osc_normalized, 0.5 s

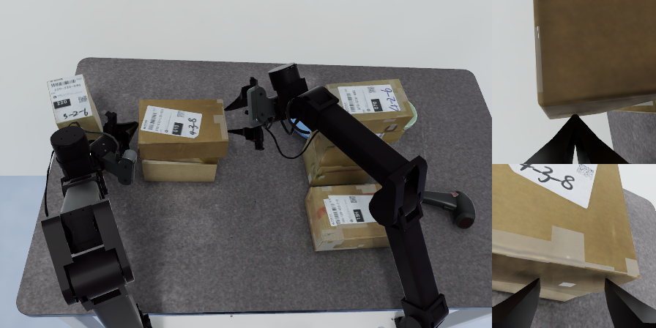R 478 97 176, 22 78 -59, 92 4 40, 53. L 454 323 185, 83 -52 -21, -15 14 -98, 0. Camera -116 189 911, 53 -14 -84, -8 -99 11

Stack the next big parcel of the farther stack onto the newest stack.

[-0.042, -0.006, 0.207, 0.022, -0.026, 0.007, -0.15, -0.053, -0.003, 0.189, 0.005, -0.004, 0.005, 1.00]
